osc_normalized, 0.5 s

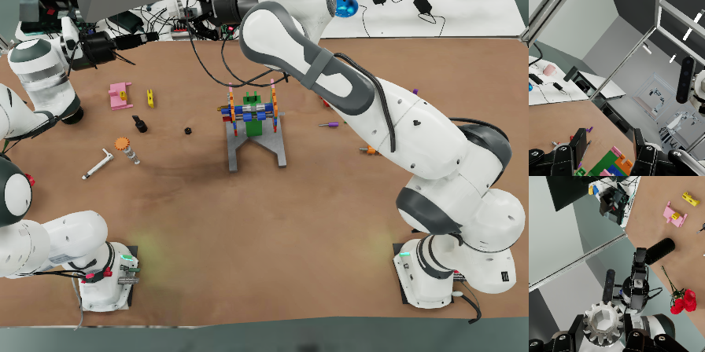R 472 185 623, 34 87 -35, -54 -13 -84, 45. L 526 294 490, 28 -96 1, -72 -21 67, 48. Camera -177 3 1172, 39 0 -92, -1 -100 0

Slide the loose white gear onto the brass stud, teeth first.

[0.257, 0.047, -0.469, -0.115, 0.095, 0.005, 0.90, 0.000, 0.000, 0.000, 0.000, 0.000, 0.000, -0.15]
